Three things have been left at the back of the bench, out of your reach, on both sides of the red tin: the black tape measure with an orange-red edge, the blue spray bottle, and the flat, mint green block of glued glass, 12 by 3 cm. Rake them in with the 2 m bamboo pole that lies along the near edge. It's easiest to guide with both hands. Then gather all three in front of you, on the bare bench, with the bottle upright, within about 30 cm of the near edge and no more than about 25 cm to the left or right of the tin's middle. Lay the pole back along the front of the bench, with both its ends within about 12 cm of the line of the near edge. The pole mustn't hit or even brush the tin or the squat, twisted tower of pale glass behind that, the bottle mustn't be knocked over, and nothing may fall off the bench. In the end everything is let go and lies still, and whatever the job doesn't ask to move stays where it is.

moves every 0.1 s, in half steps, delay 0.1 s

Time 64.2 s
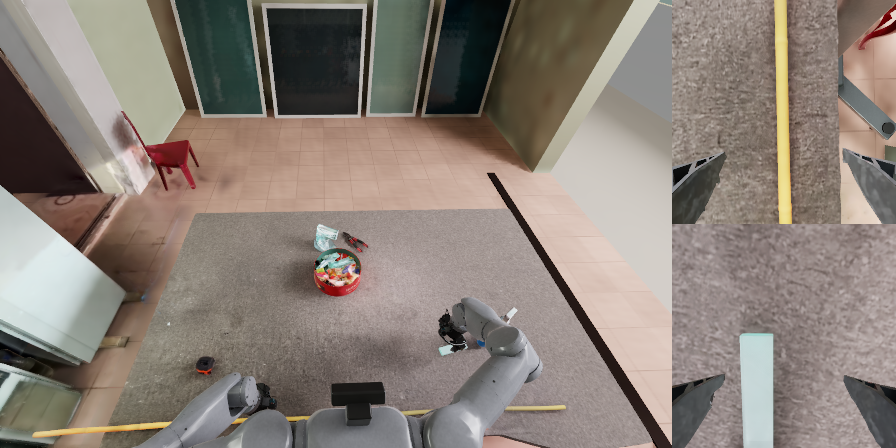C547 R626822384496600502474497596082e621705327 L447814314521598500503500400082e400708259

R535496490497502494500e504502496
R508500499
hold
hold
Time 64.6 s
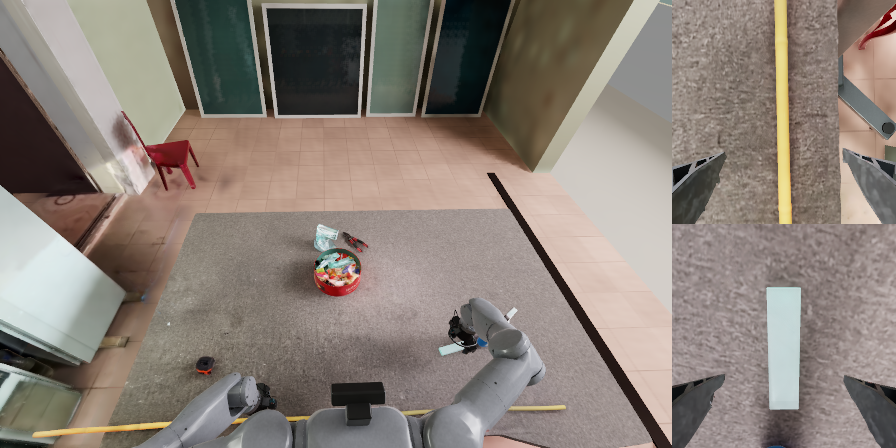C547 R634821382500600500475500597082e622705325 L447814314521598500503500400082e400708259

hold
R500510500500500500480
R498520500500498500480
R498522498498498500489
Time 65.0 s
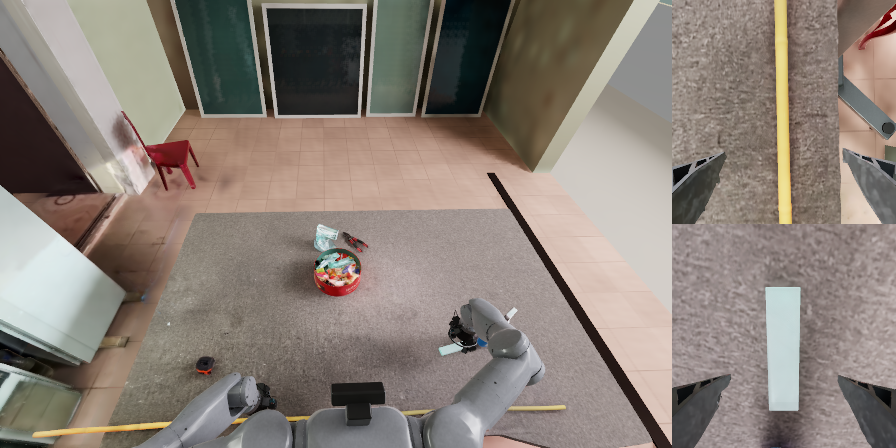C547 R634822382500600501475500597069e622706326 L447814314521598500503500400082e400708259

R498520500
R498518502
R498518500
R498516500
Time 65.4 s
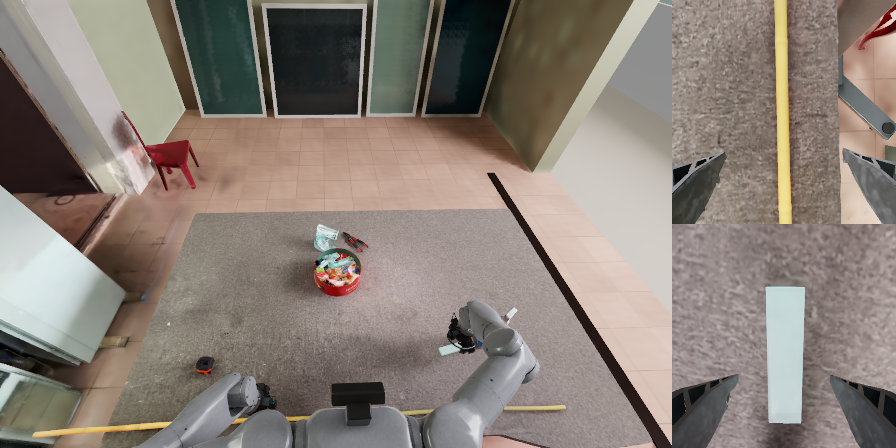C547 R634826382500600500474500597063e621708327 L447814314521598500503500400082e400708259

R498516500
R498514502
R498512502
R498510502
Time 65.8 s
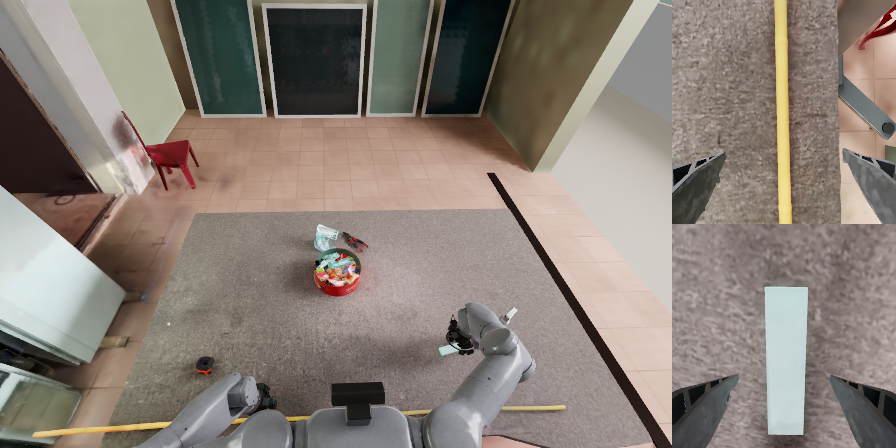C547 R634829381500600500474500597063e620710328 L447814314521598500503500400082e400708259

R498510500
R498510502
R498506502
R498506502
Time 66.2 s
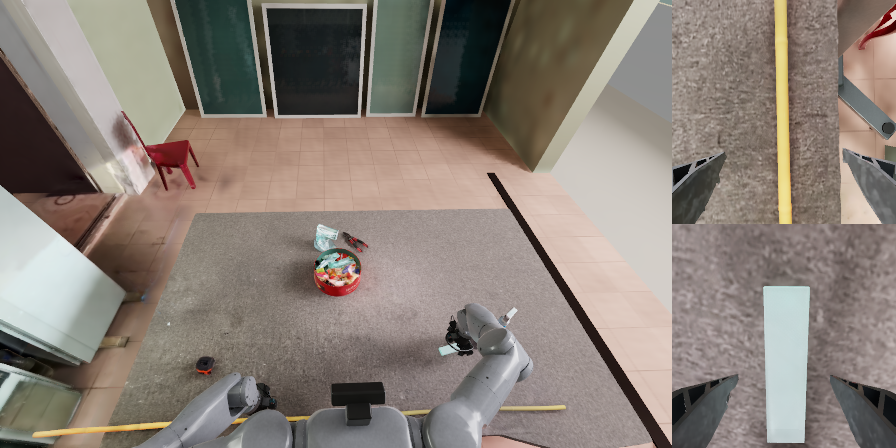C547 R634831381500600500474501597063e619712329 L447814314521598500503500400082e400708259

R498506502
R498508502
R498508502
R498508502
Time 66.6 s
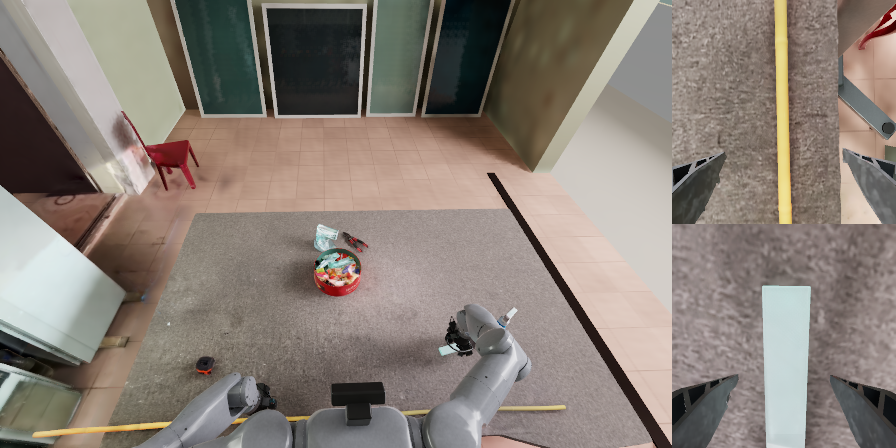C547 R634832381500600500474501597063e619713329 L447814314521598500503500400082e400708259

R498508502
R498510502
R498510502
R498506502
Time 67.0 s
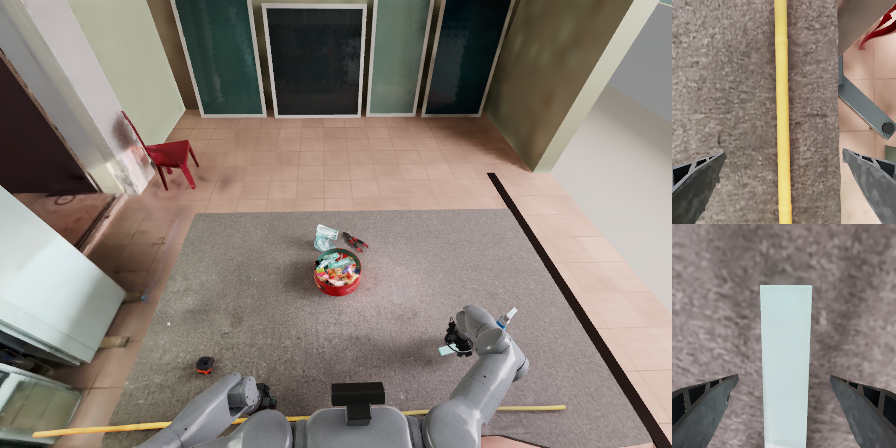C547 R634834381500600500474500597063e618714330 L447814314521598500503500400082e400708259

hold
hold
hold
hold
R498500500502498500460
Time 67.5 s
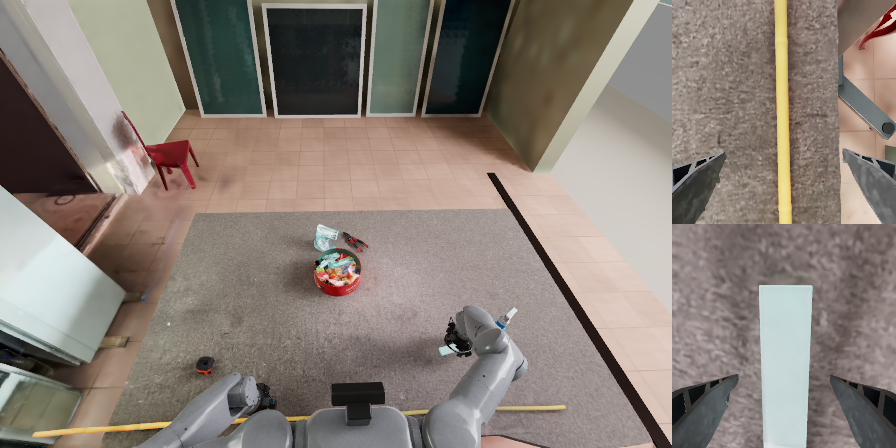C547 R634835381500600500474501597063e618715330 L447814314521598500503500400082e400708259

R498500500500500500460
R500500498498500500460
R502500500500500500471
R500500500502500500472
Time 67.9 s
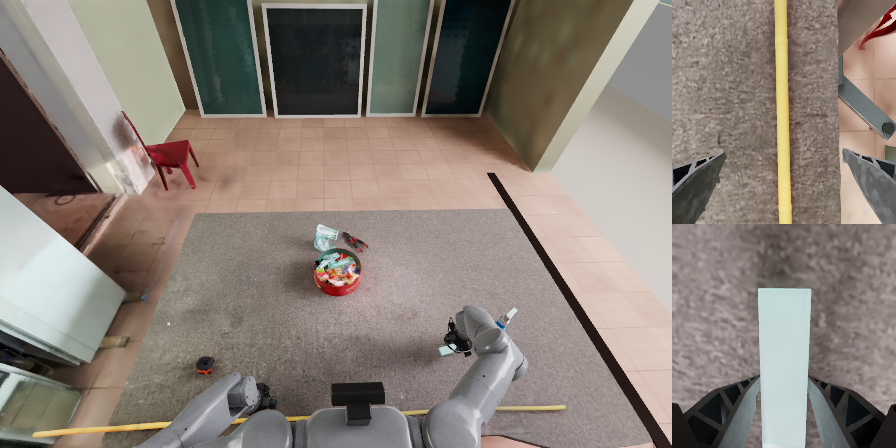C547 R634835382500600500474500597030e617715330 L447814314521598500503500400082e400708259

R500500500500500500472
hold
hold
hold
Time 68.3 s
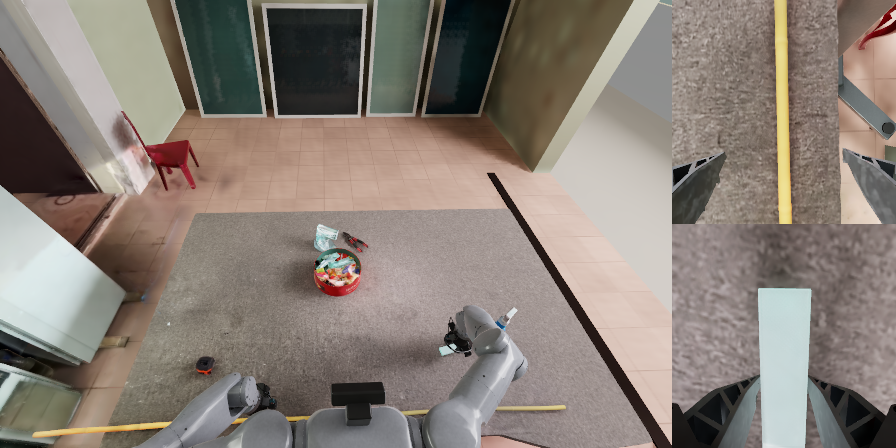C547 R634835382500600500474500597030e618715330 L447814314521598500503500400082e400708259

hold
R500490500
R500482500
R502464502
R502450500
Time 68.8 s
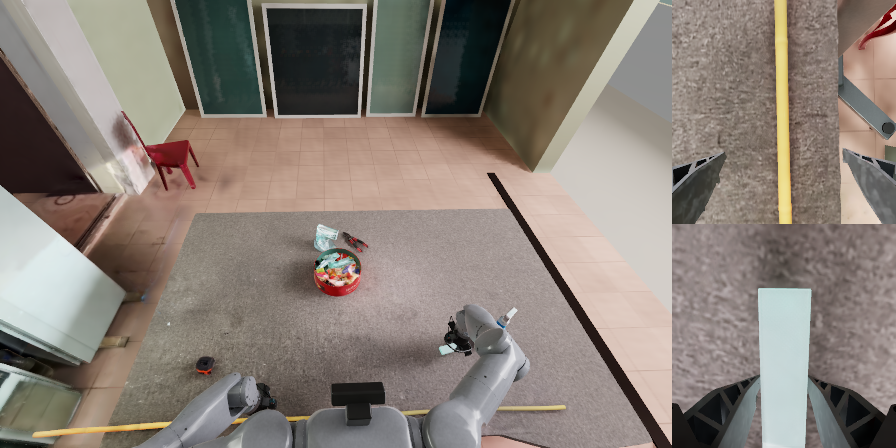C547 R633831381500600499474501596030e619712329 L447814314521598500503500400082e400708259

R500456502
R500468504
R502484500
R502494500
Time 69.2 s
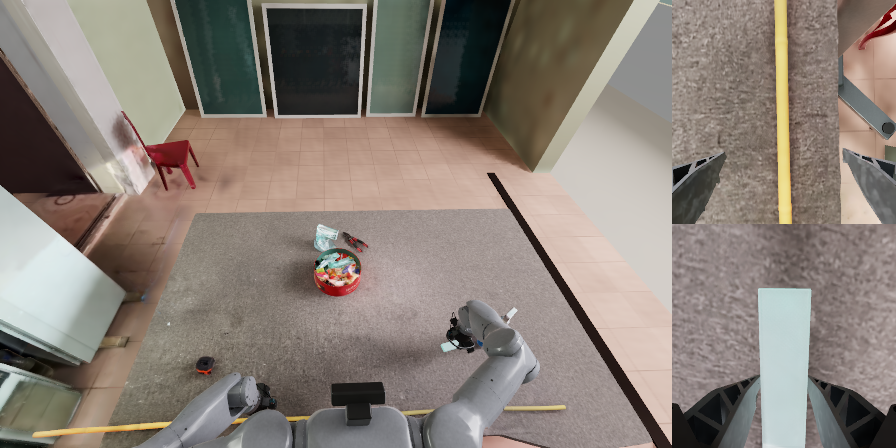C547 R633825382500600500474500597030e621708327 L447814314521598500503500400082e400708259

hold
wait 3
R489500507502500502490e498498502
R451502527507500505490e489496513
R397502553511502511490e475494529
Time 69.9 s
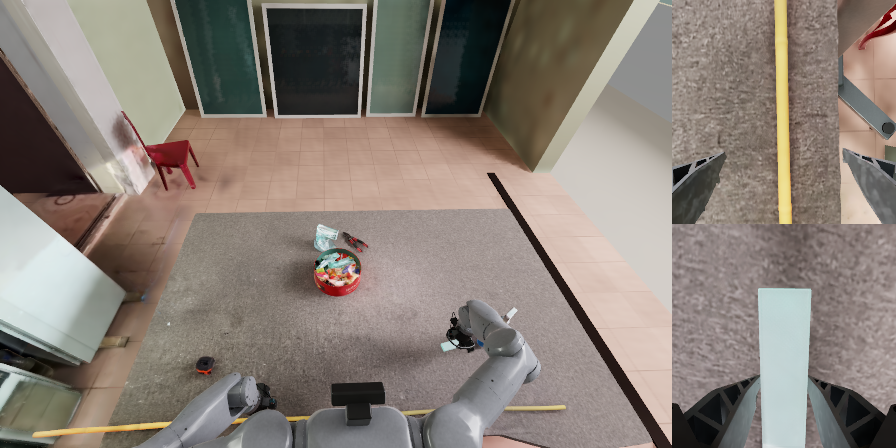C547 R632825383499600501474499597030e620707328 L447814314521598500503500400082e400708259

R345498571514500517490e458492543
R303494577514500519490e443490552
R272492566512502521490e430488558
R251492544508502521490e418486559
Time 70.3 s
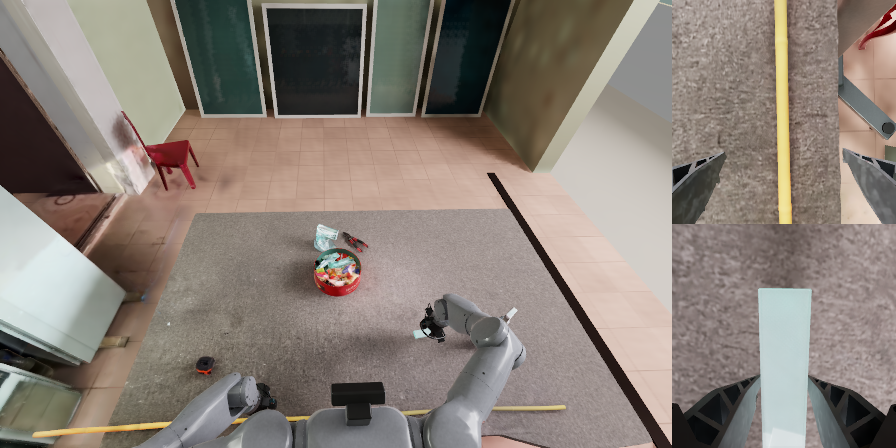C547 R600825396488599511480487597030e612705335 L447814314521598500503500400082e400708259

R248492512504502516490e408484558
R254494477499502512490e399482553
R271500442495502507490e392482545
R302504412490500497490e389484536
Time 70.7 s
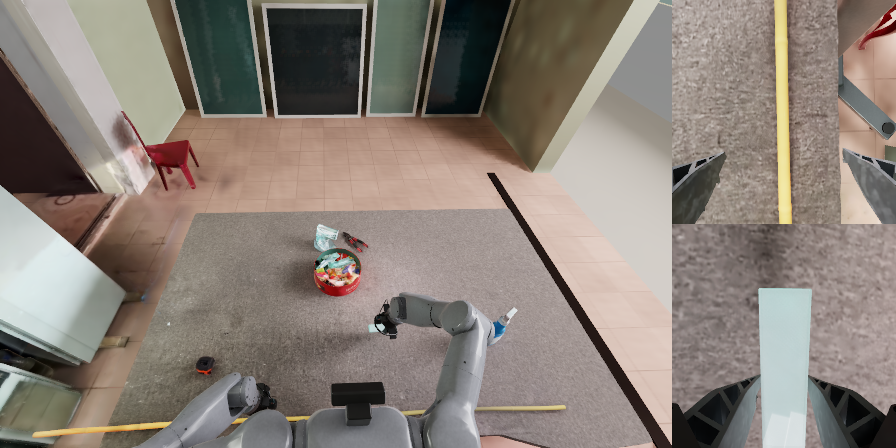C547 R546824396479597514489483598030e591702347 L447814314521598500503500400082e400708259

R333508387487496491490e390484526
R370510375489496487490e395486517
R408510371488494481490e404488508
R437508380488492479490e416492503
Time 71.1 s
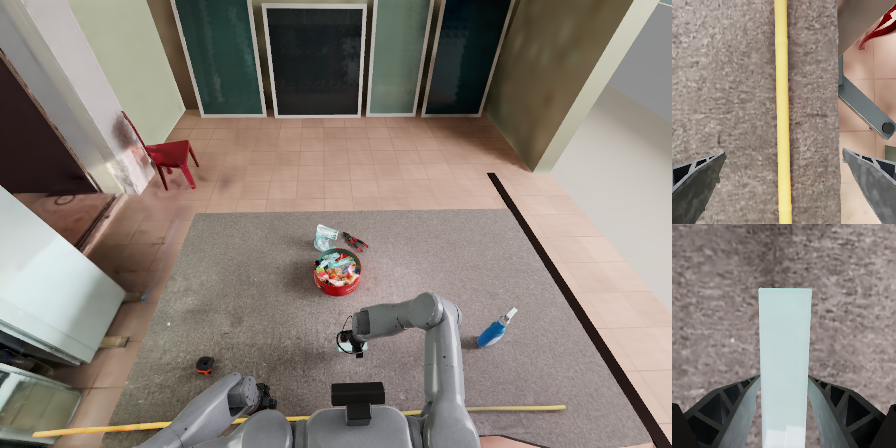C547 R522826375487599507489492599030e573699351 L447814314521598500503500400082e400708259

R459506398492492481490e430494499
R478504422495492486490e447494497
R487500451495494492490e468496497
R494500483e486498499
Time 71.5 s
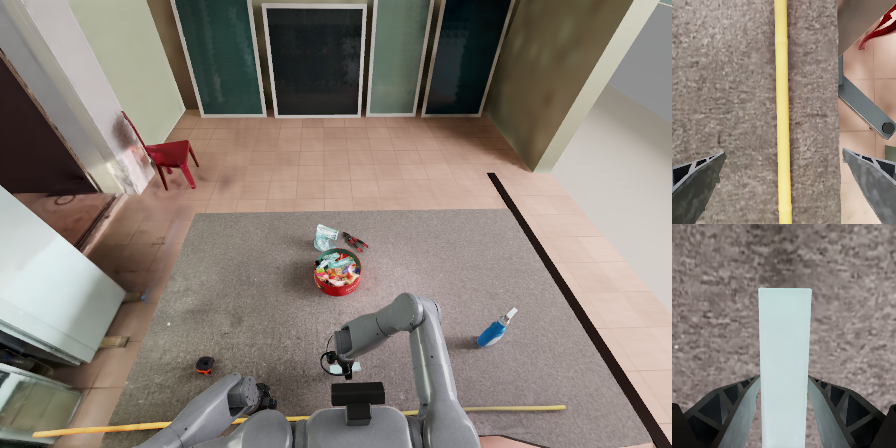C547 R516827355500600500484500599030e561698351 L447814314521598500503500400082e400708259

R496500496
hold
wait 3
R498506500
R498510500
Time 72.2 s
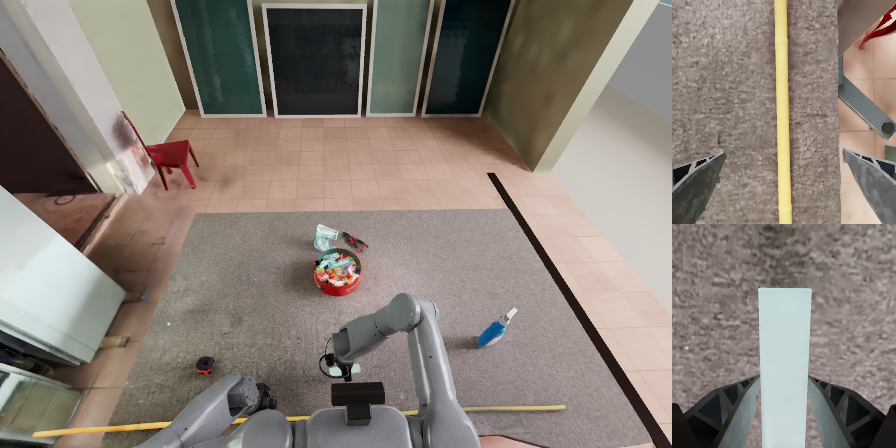C547 R515827355500600500484500599030e559698351 L447814314521598500503500400082e400708259

R498512500
R500512502
R502512502
R502512502
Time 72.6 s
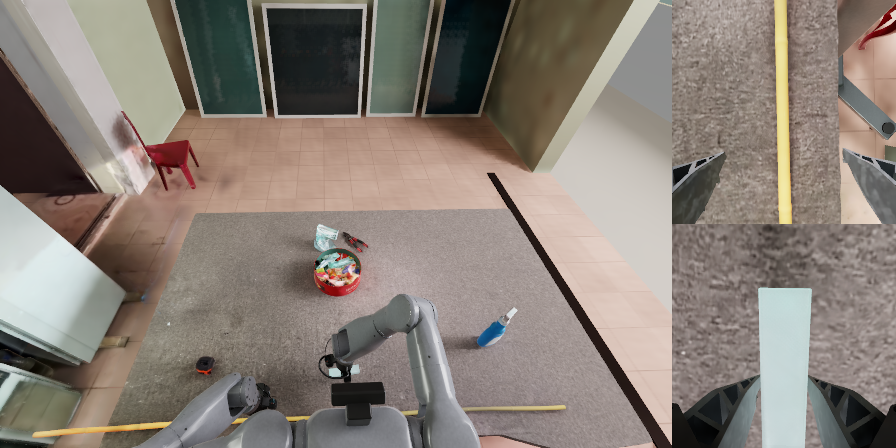C547 R515829355500600500484500599030e559700351 L447814314521598500503500400082e400708259

R502512502
R500512502
R500510502
R500510502
